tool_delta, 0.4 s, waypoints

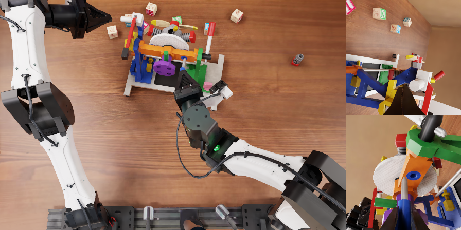R 22 691 323, -21 16 97, 22 97 -11, 12. L -185 668 485, 83 46 31, 43 -89 14, 0. Camera 886, -1 95 30, 100 1 0

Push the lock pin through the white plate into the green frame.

R496510506498499498488 L499504502495498499500
